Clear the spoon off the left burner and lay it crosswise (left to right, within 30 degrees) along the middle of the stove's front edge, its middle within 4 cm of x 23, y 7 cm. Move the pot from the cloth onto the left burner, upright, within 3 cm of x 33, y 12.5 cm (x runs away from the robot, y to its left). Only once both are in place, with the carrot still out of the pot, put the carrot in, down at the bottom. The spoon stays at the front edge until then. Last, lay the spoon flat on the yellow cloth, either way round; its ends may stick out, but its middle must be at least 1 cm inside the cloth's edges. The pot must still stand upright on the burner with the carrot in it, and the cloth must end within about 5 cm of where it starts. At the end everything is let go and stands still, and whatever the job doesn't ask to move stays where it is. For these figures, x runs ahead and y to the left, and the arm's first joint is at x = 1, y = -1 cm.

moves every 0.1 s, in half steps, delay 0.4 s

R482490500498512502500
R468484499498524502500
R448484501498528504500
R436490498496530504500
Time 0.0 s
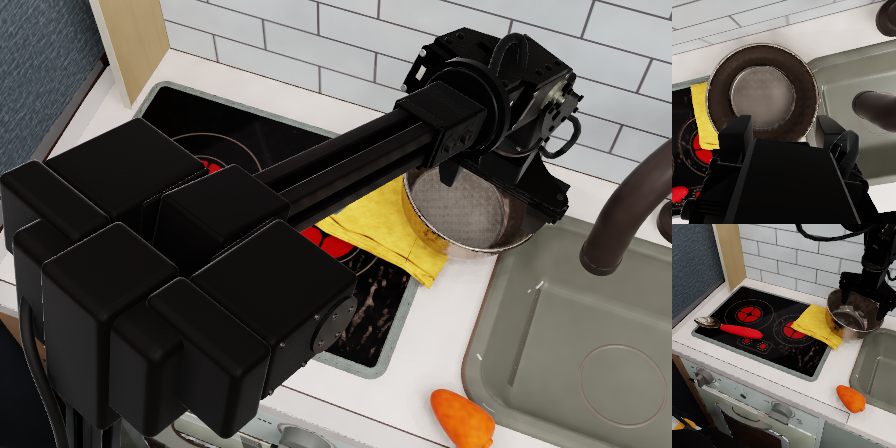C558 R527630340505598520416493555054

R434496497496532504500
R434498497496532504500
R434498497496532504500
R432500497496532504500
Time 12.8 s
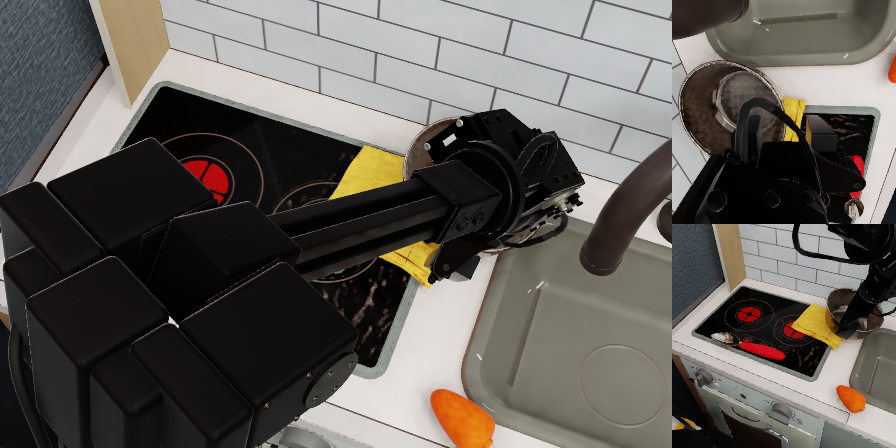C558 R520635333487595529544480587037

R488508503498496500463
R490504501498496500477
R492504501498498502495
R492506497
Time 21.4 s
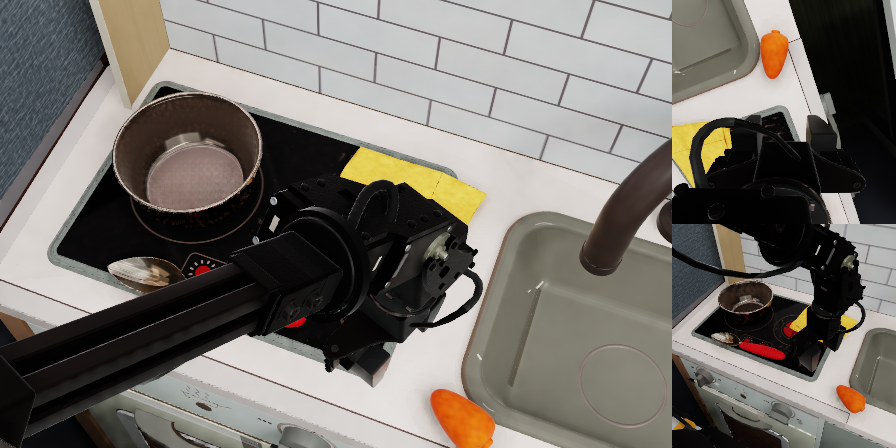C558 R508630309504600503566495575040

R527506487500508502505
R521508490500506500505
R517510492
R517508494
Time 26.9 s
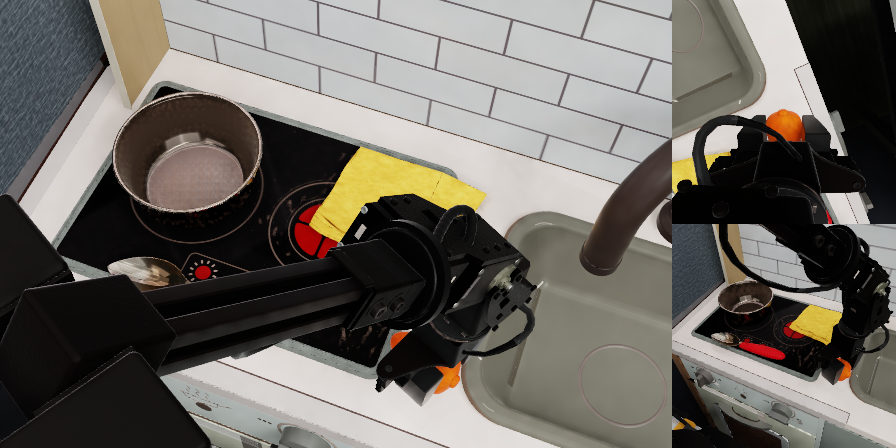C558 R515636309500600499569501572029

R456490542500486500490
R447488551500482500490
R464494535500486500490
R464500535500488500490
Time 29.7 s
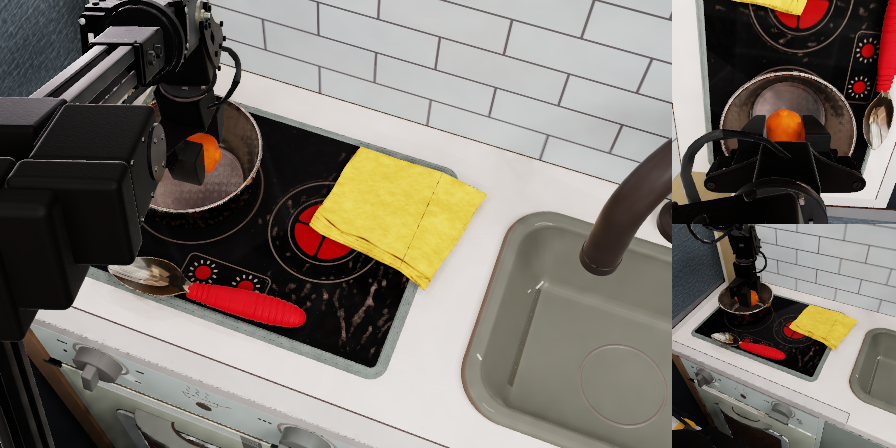C558 R471640354501600502527497596029

R499518492496500502514
R499512492496500502514
R499508494498500500511
R499508494
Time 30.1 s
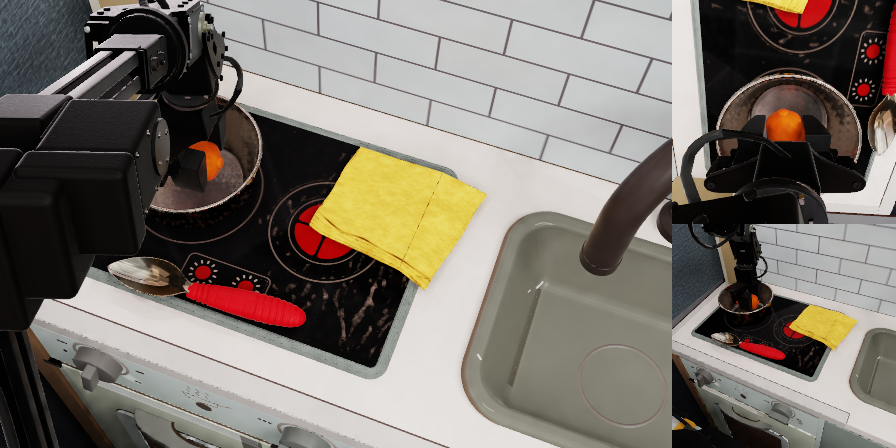C558 R471643354502600502527497596029

R501510494
R501508494
R500506496
hold
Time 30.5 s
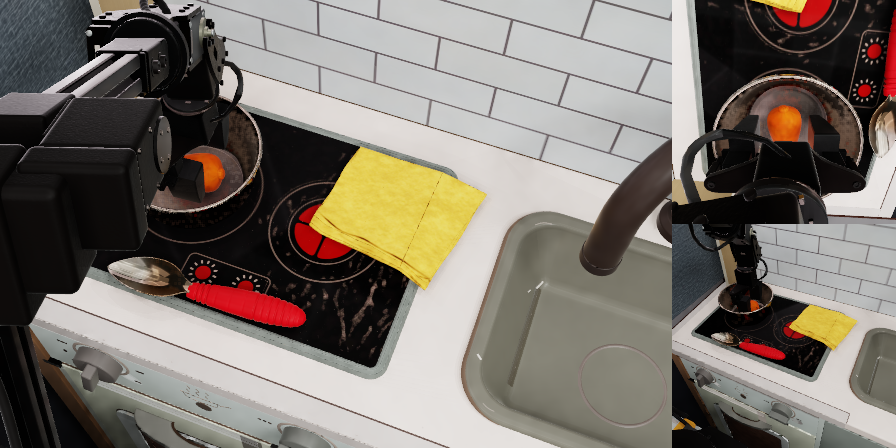C558 R471644354501600502527498596041

hold
hold
hold
R500476500
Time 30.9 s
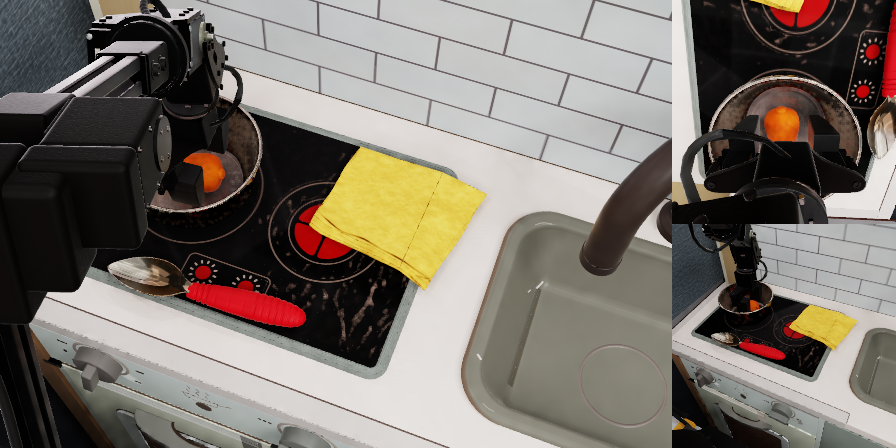C558 R471644353501600501527499596041

R500450500
R506424484
R511402475
R522432458
R528474439
R535492429
R527494454
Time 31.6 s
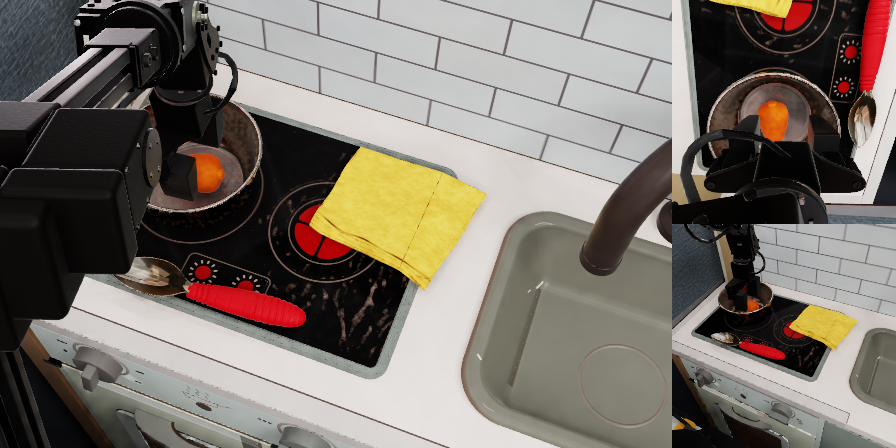C558 R471636350501600499527501596041

R524502460
R525514454
R525516452
R520512464
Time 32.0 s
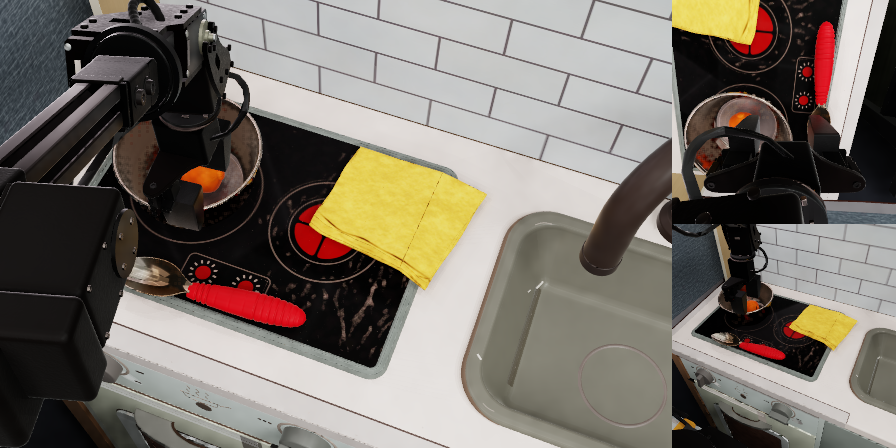C558 R474631339501600498527501596041

R517506474
R514510485
R511514489
R507514489
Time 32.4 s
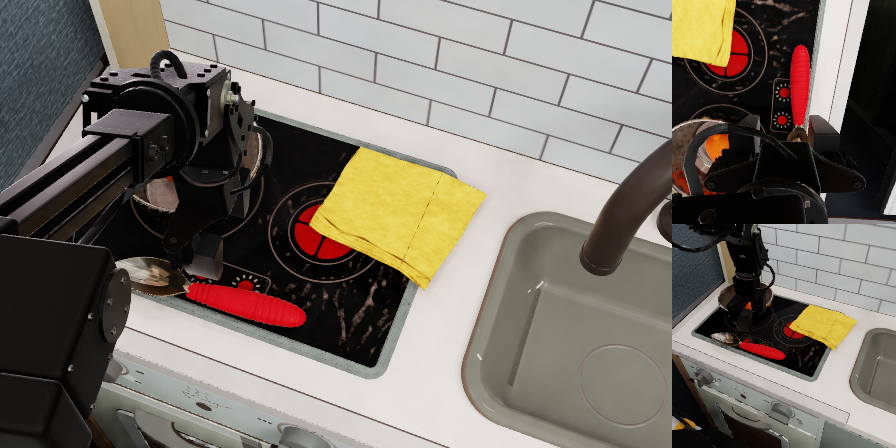C558 R478634330501600499526501596041

R507512493
R507512493
R509512493
R507512493
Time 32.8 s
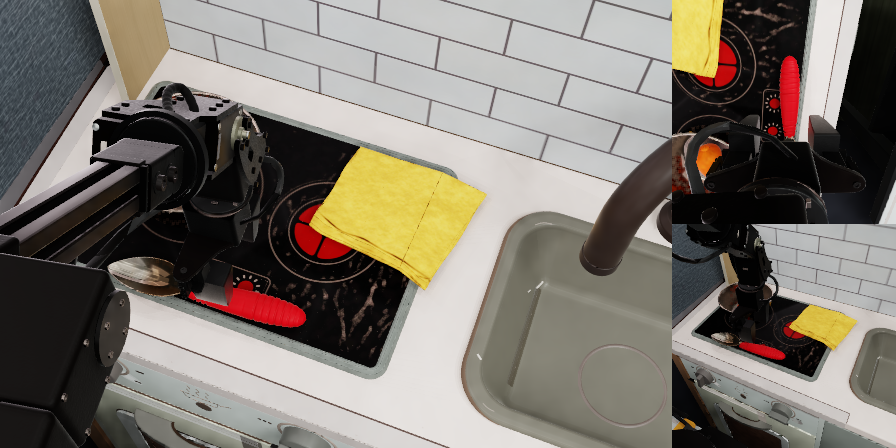C558 R480636327501600500527499596041

R507510495
R506506497
R506502499
R504500498
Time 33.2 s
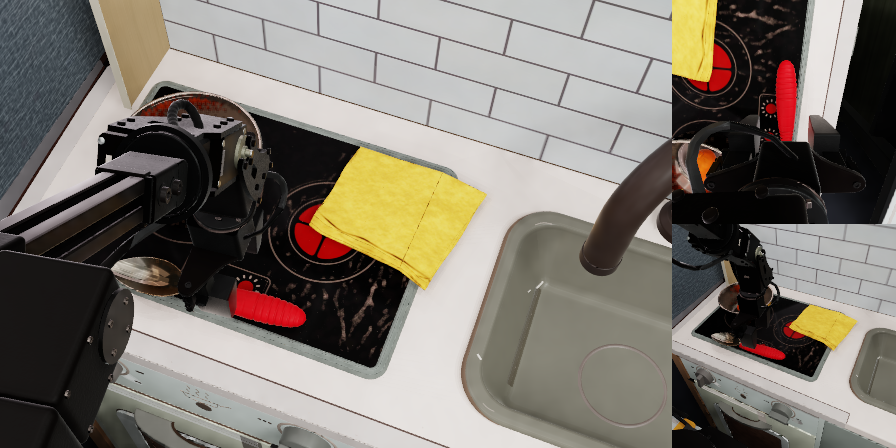C558 R480639326502600501526499596041

R504498498
R504500498
hold
hold
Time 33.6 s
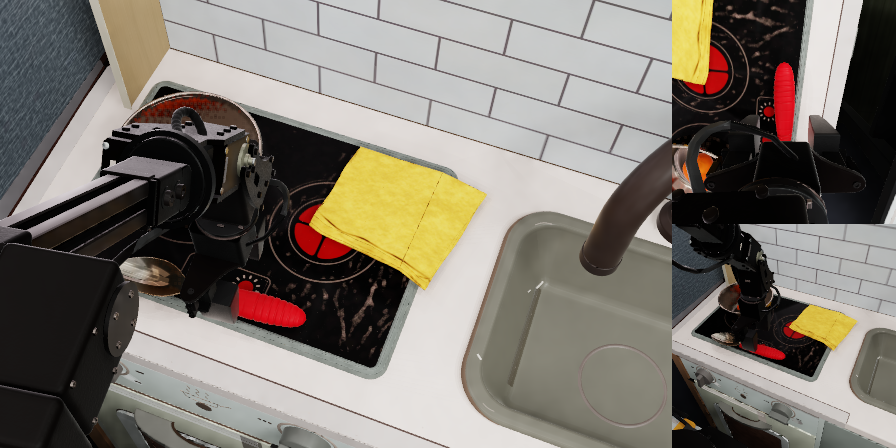C558 R480640326502600501526499596041

hold
hold
R500514500
R500530500
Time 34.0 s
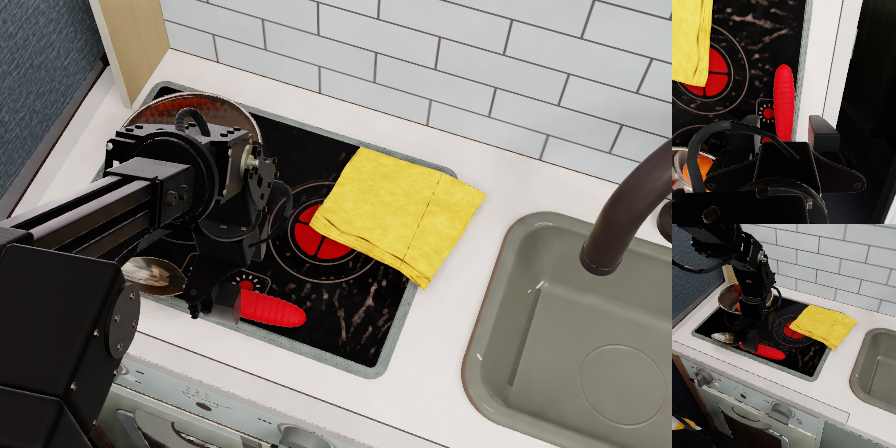C558 R481640326501600501527499596041

R500536498
R498534498496500502500
R498528498
R498524498
R498514498500500502460
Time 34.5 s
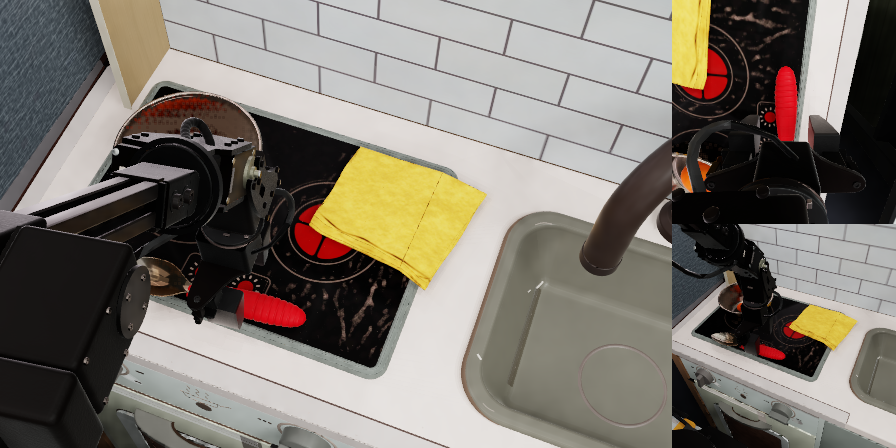C558 R481643326502600502527498596041

R498506498498500502460
R500500500500500500474
R500500500500500500482
R500500500498500500482
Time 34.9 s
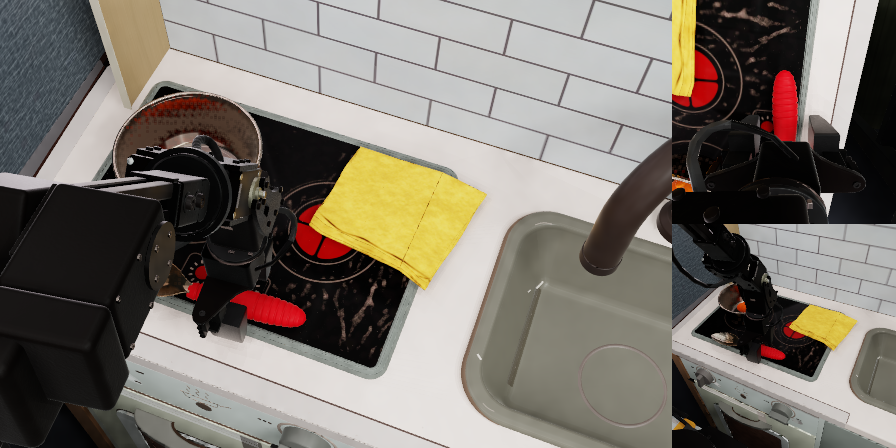C558 R481648326501600501527499596033

R500500500500500500482
R500484500
R500468500
R502460500
R502450504
R501466506
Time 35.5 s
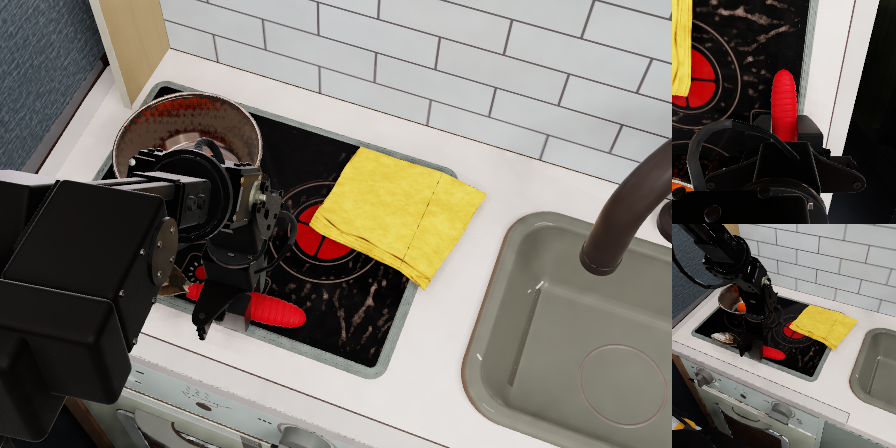C558 R481649325500600500527500596019

R503484510
R501494506
R501494506
R503494506
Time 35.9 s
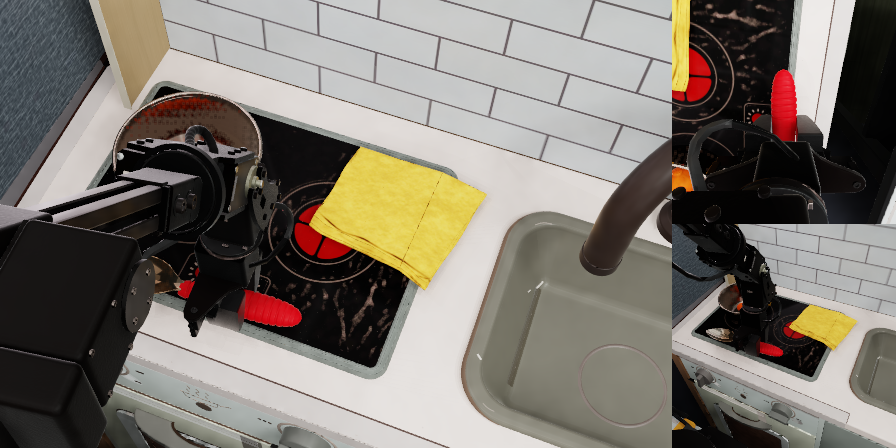C558 R480643324499600498527503596019

R503494506
R502494504
hold
hold
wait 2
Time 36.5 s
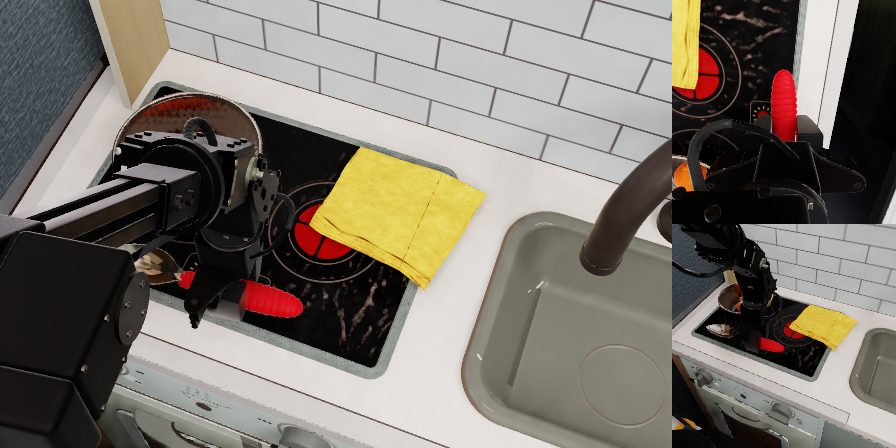C558 R480642324499600499527501596019

R530500499
R559500494
R547502495
R548502501
R560504506
R572506507
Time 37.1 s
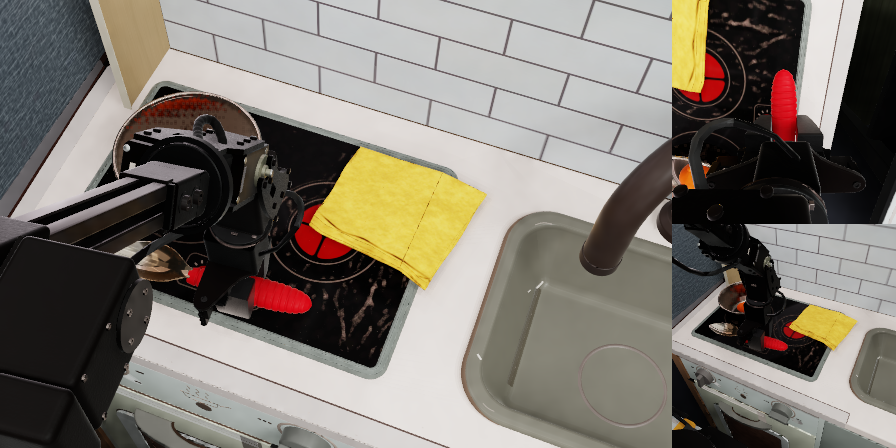C558 R484641325500600500526500596019

R568506519
R565506531
R561508534
R552510545
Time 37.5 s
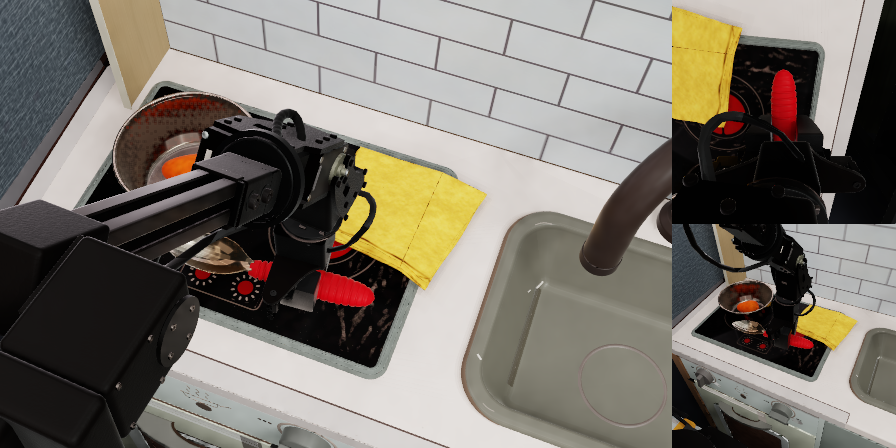C558 R495640326500600502527499596019

R541510550
R531512547
R523512532
R516518526
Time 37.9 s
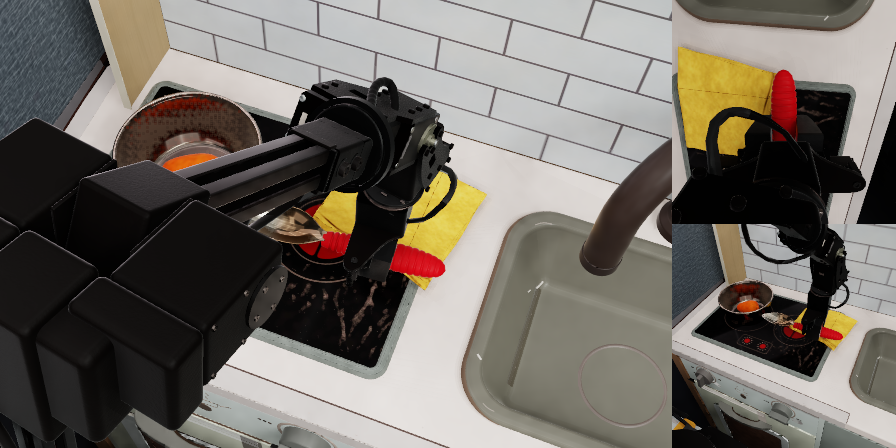C558 R508640333499600502529498596019

R510524519
R507524515
R505522511
R505518511
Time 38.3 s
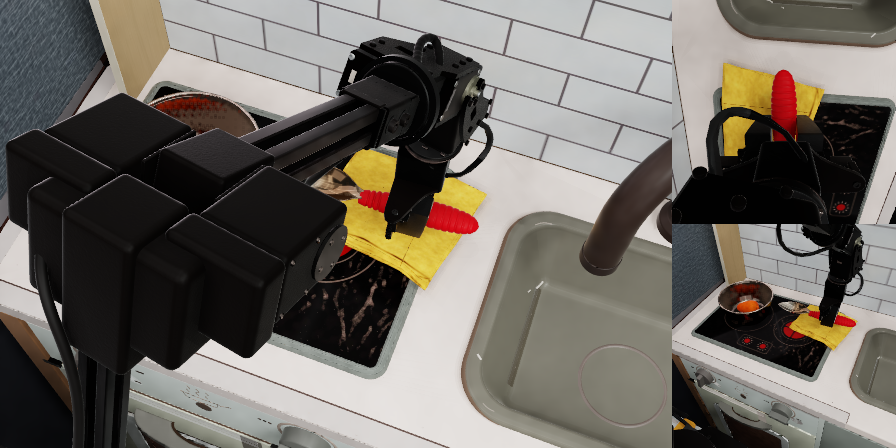C558 R514641342499600502529498596019

R501512508
R498514504
R498518502
R498522500
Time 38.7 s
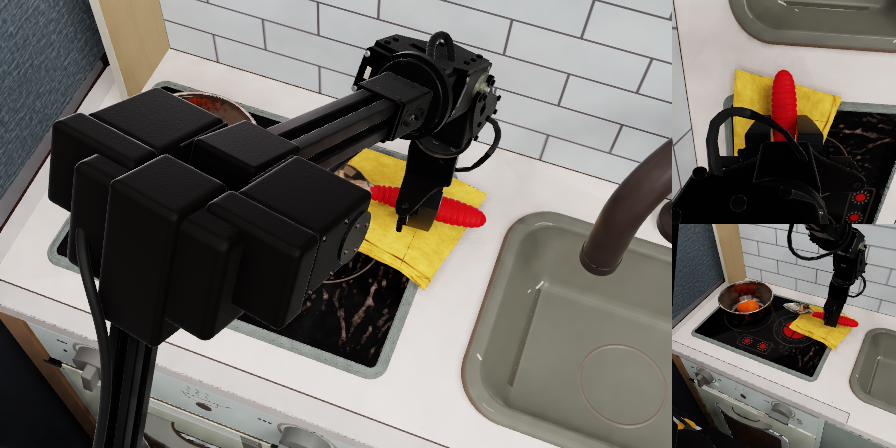C558 R515644345499600502529499596019

R498518500
R498512500498498498515
R496508500498498500515
R496508500498498500512
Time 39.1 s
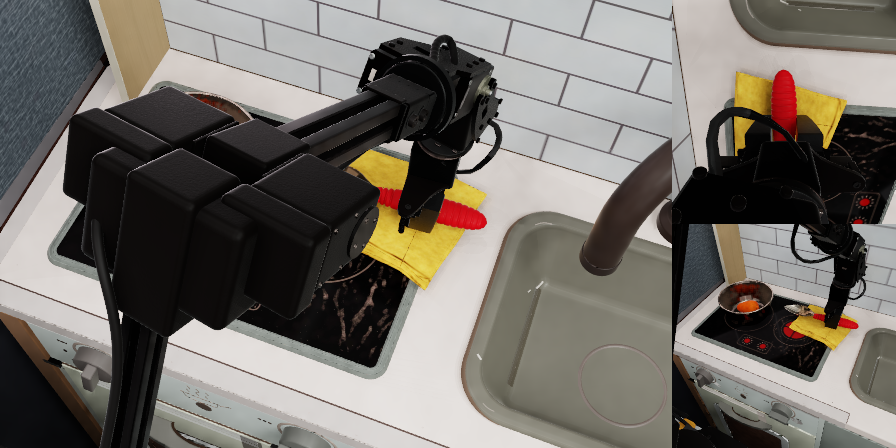C558 R516646346498600501529500596019

R498508498
R496508500
R498504500
hold
